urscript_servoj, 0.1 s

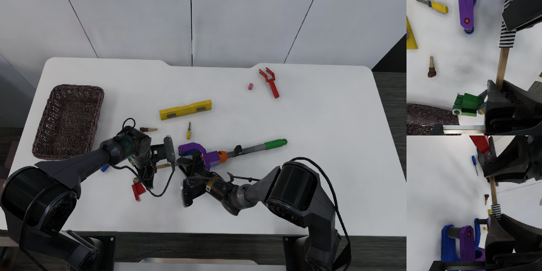R joints 59 120 -36 14 -56 -78, 258 59 88, 61 68 -41, 50 8 86, 17. L joints -30 99 -50 0 45 45, 240 164 86, -1 0 -100, -97 -25 1, 20. Camera -9 15 903, 41 -3 -91, -1 -100 3
servoj([1.0363, 2.0916, -0.6365, 0.2465, -0.9696, -1.3617]) # right
rq_move(211) # right
servoj([-0.5307, 1.7266, -0.8753, 0.0014, 0.7937, 0.7937]) # left
rq_move(203) # left

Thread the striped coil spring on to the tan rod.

servoj([1.0623, 2.1021, -0.6649, 0.2746, -0.9589, -1.3762]) # right
rq_move(255) # right
rq_move(255) # left
